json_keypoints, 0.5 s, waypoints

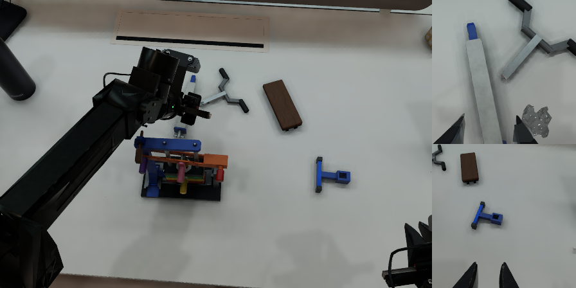R 284 -287 211, 81 14 -57, 17 -99 0, 19. L 563 89 72, 51 -24 -83, -33 -94 7, 38. Camera 149 0 765, 42 2 -91, 5 -100 0
{"right": {"points": [187.2, -304.1, 279.3, 280.8, -268.2, 210.6, 287.5, -306.5, 210.6]}, "left": {"points": [501.1, 117.0, 171.6, 553.0, 61.0, 74.4, 572.2, 116.1, 70.6]}}

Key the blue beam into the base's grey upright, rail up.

{"right": {"points": [187.4, -303.4, 279.8, 281.2, -267.9, 211.0, 287.6, -306.1, 211.0]}, "left": {"points": [480.6, 99.3, 165.3, 534.3, 62.2, 60.4, 542.5, 120.6, 60.5]}}
